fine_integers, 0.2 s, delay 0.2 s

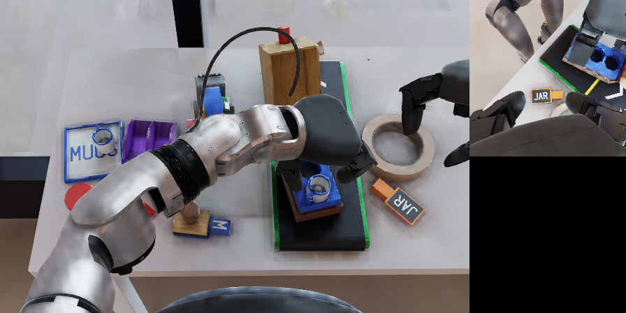R 325 -217 161, -30 31 -90, 73 68 -1, 47, tips -13 48 128, -14 103 126, -47 34 57. L 303 -95 99, -26 -6 -96, 18 -98 2, 46, tips 28 50 121, 31 103 127, 51 33 44. Camera -14 10 694, 51 1 -86, 3 -100 0
32509,-21670,16123,-10883,-24936,-2373,4692,-1313,4756,12838,-1442,10279,12589,-4729,3440,5691,30324,-9450,9873,30591,2685,-4206,4561,2821,4965,12120,3087,10343,12682,5106,3327,4445

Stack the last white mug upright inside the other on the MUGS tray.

32611,-21778,16494,-10967,-24951,-2571,5196,-1310,4773,12836,-1430,10230,12583,-4728,3440,5691,29877,-9362,8057,30714,2694,-4178,4351,2806,5014,12118,3077,10297,12677,5106,3327,4445
